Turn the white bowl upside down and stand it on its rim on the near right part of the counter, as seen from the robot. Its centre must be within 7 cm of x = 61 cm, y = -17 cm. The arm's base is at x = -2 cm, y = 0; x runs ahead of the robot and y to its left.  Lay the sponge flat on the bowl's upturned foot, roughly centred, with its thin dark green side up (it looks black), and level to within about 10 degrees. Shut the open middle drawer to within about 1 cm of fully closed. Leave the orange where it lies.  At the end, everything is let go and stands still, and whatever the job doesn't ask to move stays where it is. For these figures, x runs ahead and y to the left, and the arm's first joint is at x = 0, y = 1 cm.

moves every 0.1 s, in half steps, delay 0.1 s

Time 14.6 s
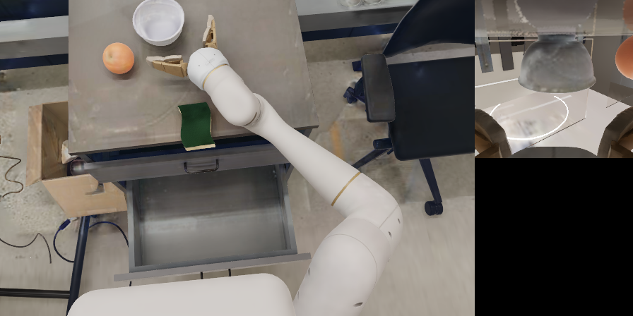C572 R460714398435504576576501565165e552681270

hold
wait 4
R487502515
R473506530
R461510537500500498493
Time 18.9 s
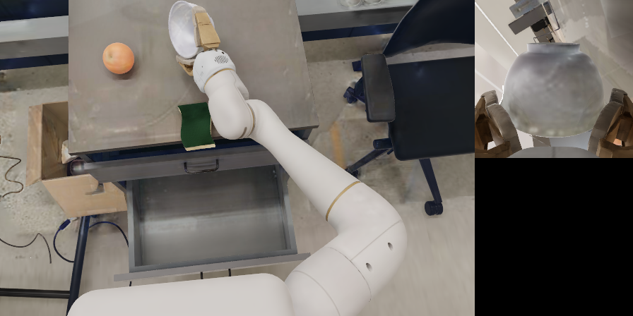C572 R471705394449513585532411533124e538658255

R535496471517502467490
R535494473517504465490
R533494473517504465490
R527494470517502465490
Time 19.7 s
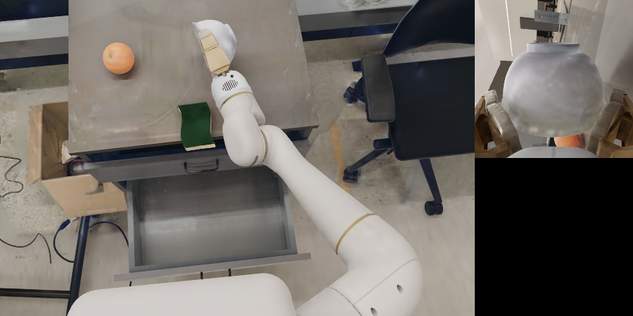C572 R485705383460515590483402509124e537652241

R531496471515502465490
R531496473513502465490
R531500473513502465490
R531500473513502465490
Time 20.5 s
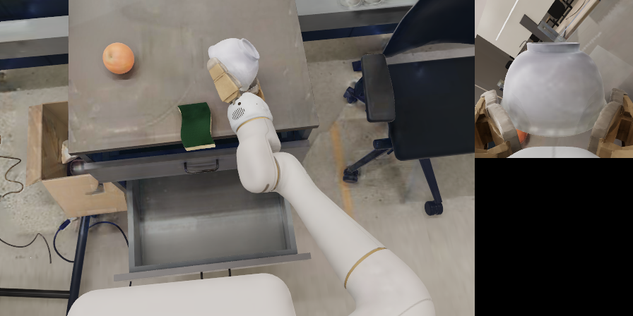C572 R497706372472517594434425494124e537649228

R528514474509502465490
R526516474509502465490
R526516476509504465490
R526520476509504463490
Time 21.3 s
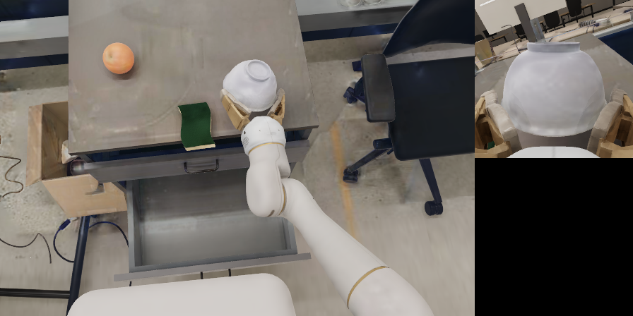C572 R508713362484515598404472489124e537649222

R513534487505502468490
R507534493502502476490
R502532496502502480490
R500524498501502486490
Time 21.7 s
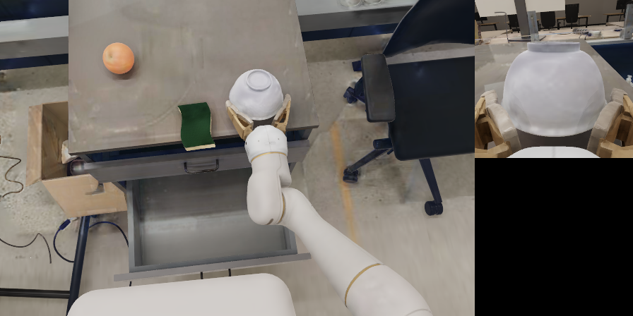C572 R511718360490514598401494490124e537649224

R498524500499500494490
R498518500
R498516500
R496516500500500498490
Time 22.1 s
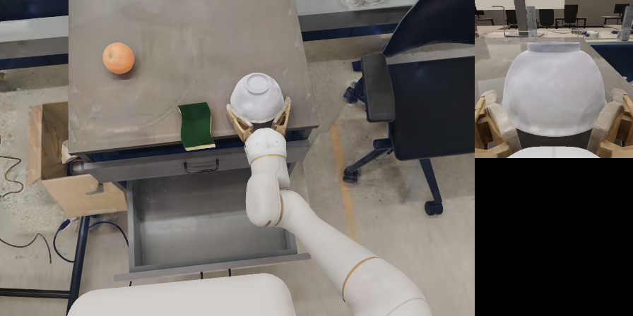C572 R511721359491515599400499491124e537649226

R496516500
R496518500
R498512500
R496508500
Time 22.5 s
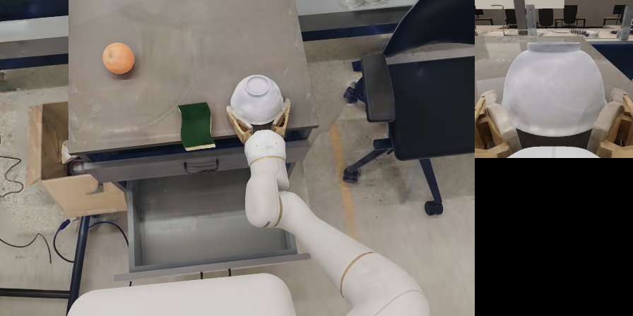C572 R511723359491514599400499491124e537650228

R498504500
R498504500
R498504500
R498504500
R498504500
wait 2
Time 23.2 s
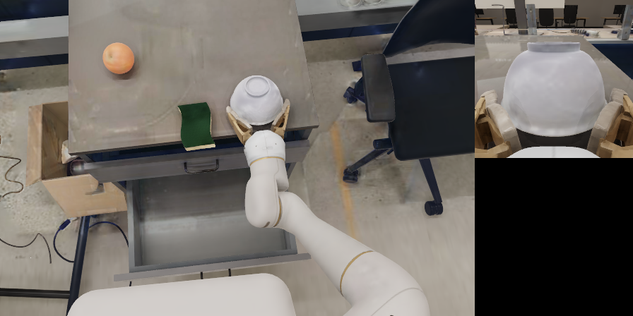C572 R511724359491514599400500491124e537650229

hold
R500502500500500498521
R500502500500500498521
R500500500500500500517
hold
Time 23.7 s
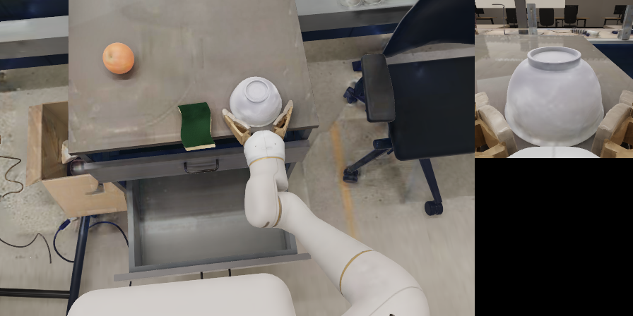C572 R510724359491514599400500491142e537650229

hold
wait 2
R502496472
R505490444500500504500
R502482432501502516484
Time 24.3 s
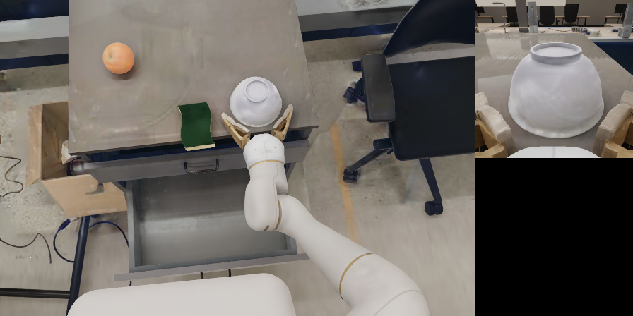C572 R510725356491515598400499491144e536649226

R496482429502502524484
R493484445502502520491
R490488453502502524484
R482490452503502532485
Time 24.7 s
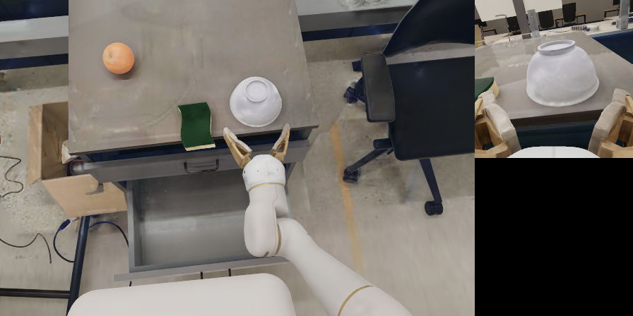C572 R509723343490514599402482492125e535648214

R480494458501502534482
R475498466499502536488
R474498472499502536486
R472500475499502536491
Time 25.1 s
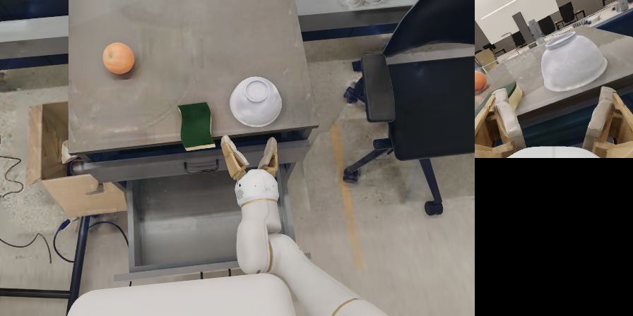C572 R505723335488511599410456494101e532648209

R474500478499502536488
R472502479499500534492
R471504483497500536490
R469508487497500536493
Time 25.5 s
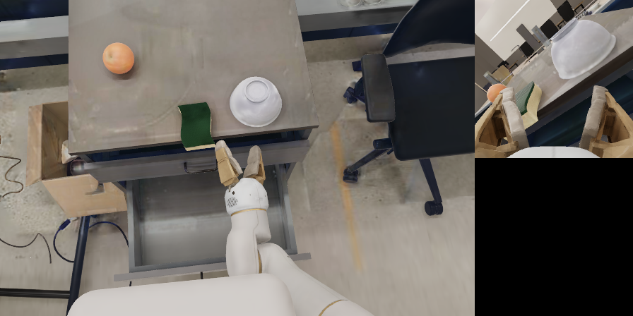C572 R499723331486508599426433495087e530648208

R471506487497502536490
R469508487495502536493
R469504489497502536491
R467504489497500538494
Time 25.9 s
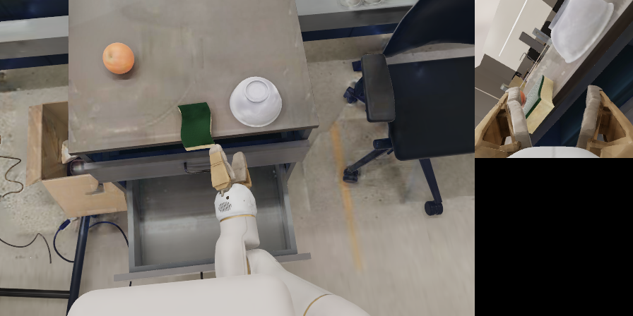C572 R493725328485507599447415498075e528648210

R465504489497500538491
R467502491499502538493
R478502496498500522500
R480504496496500518493
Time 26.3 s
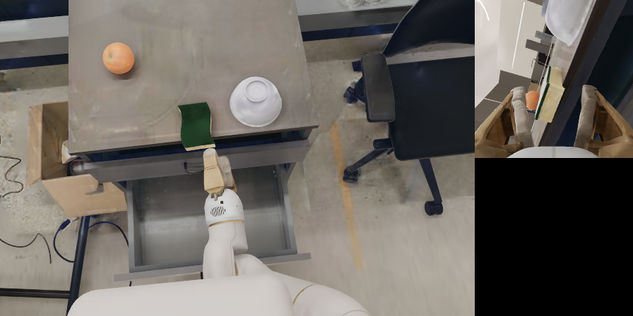C572 R487727326484505599470405500065e527648214

R480498494498502526494
R476500494500500524500
R486500497501500514500
R488502499499500512494
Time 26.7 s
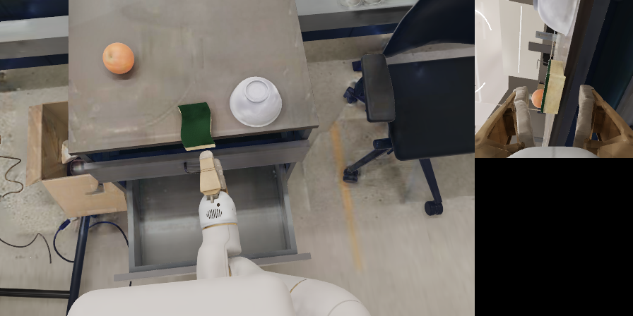C572 R483727325483504599484401501059e527649217

R490498499499502514494
R488498497499502514500
R486498497499500512500
R486500499499500512500
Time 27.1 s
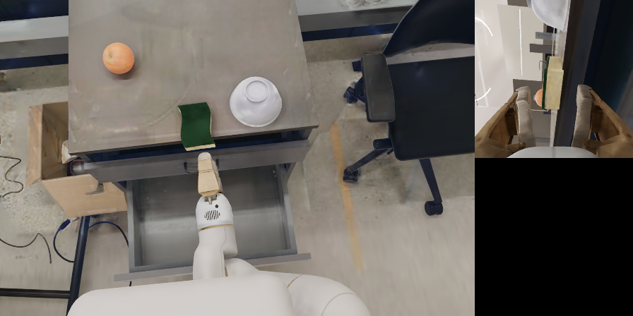C572 R481728324484503599493400502054e527649218

R488498499499500514500
R492498499499500510500
R496496500
R498496502
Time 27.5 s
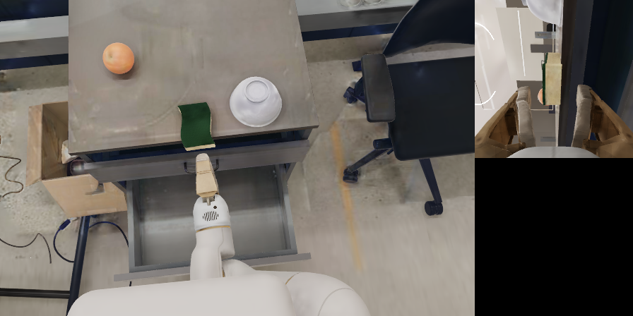C572 R480729323483503598499400503054e527649220

R498496502
R498496502
R498496502
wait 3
R499500516
R497500532
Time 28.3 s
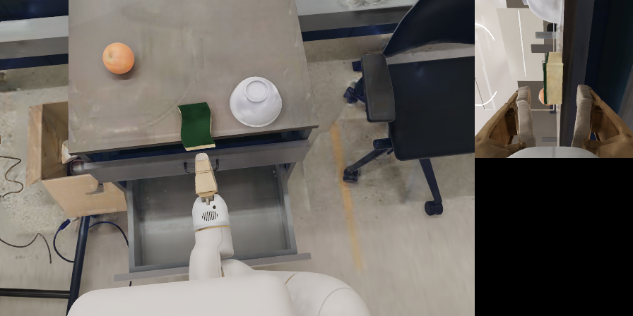C572 R480728324483503599500400503054e528649221

R494504546
R493504554
R494504544
R495504532
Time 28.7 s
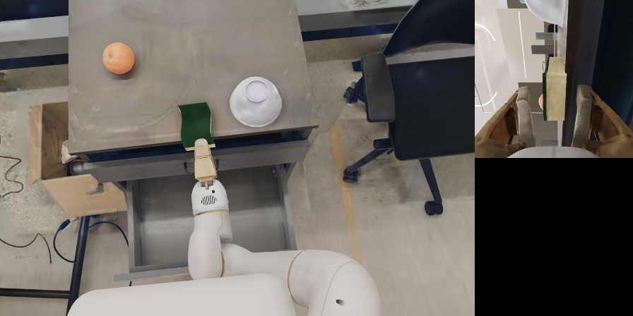C572 R479728333484502599500400502054e531651230

R497502516500500500460
R497502506500500500460
R498500502500500498462
R498502500500500498480
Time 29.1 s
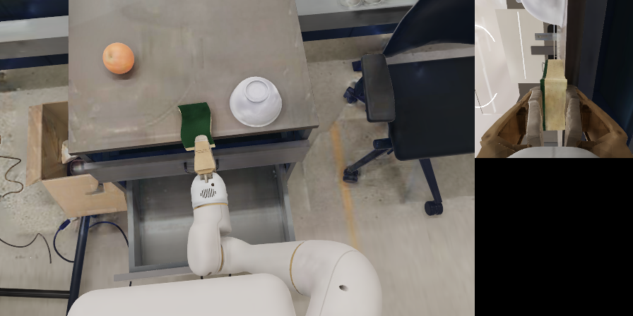C572 R479728336484502599500400502019e531652234

R498502500500500500485
R498502500498498500485
R498500500498498500485
R502478500
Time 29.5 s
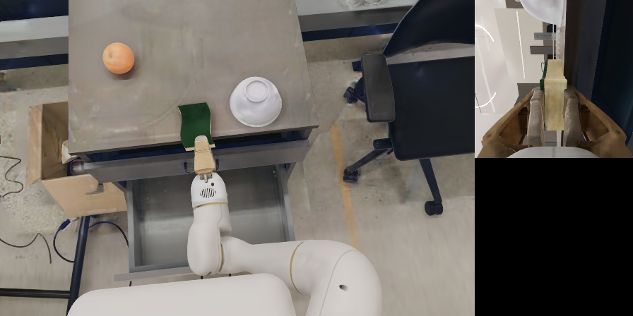C572 R478728336483503599500400503017e531652232

R506460503
R535432513
R556416521
R580414527504504500490
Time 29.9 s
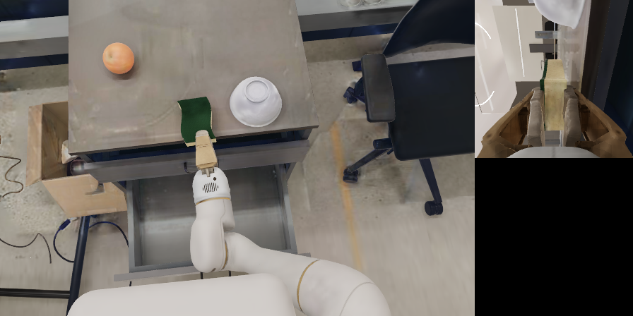C572 R481721338482505598500400505017e531649221

R588424530504504500490
R588450530
R578470527
R570482526
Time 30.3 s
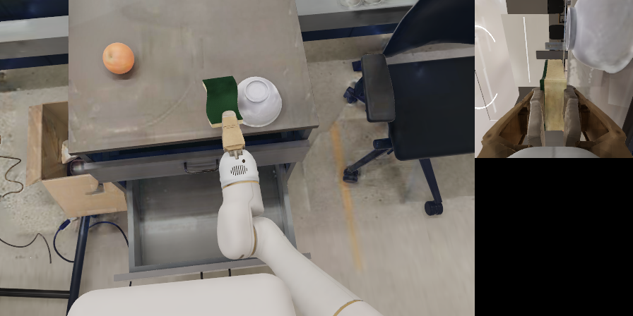C572 R497708344483503598500400503017e532648208

R570490526
R574498529
R568504526
R545520516
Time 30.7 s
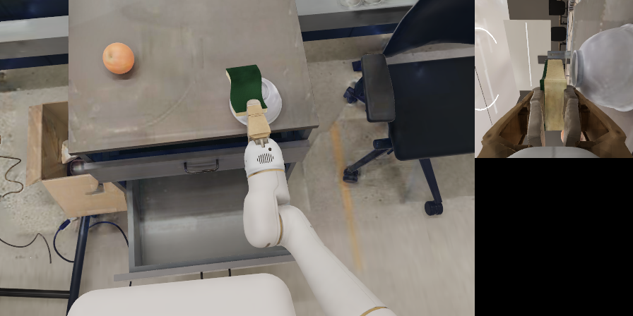C572 R510706349483503598499400503017e534648208

R525534508
R512528503
R508518499
R504502496498500500518
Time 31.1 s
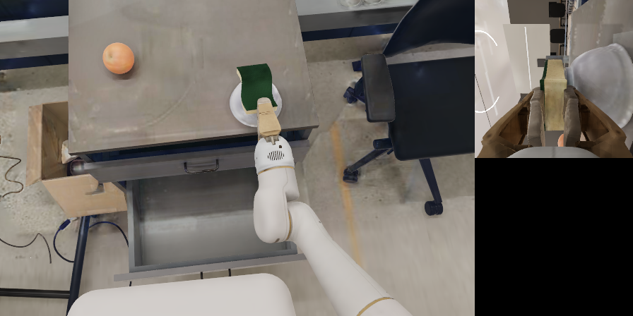C572 R514710351484502599500400502017e536649212

R504500496498500500518
R505496486500500498517
R506496476500500498506
R508500461
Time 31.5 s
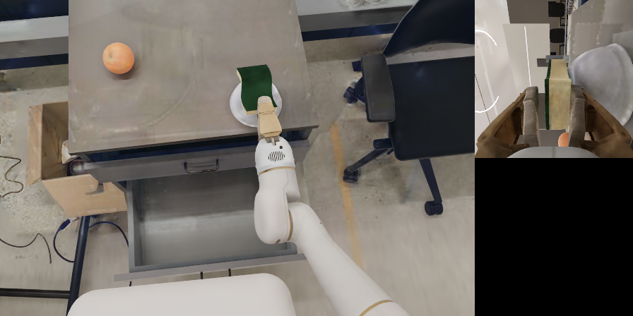C572 R515709350483503599500400503036e536649210

R508500455
R508498459
R505498470
R505488466
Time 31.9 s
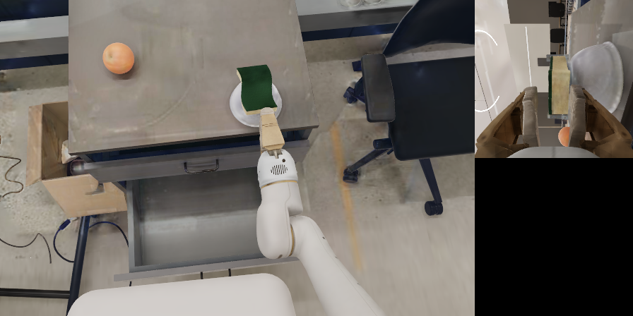C572 R516709343483503599500400503037e533648202

R508476459
R507480470
R505492486
R503504494
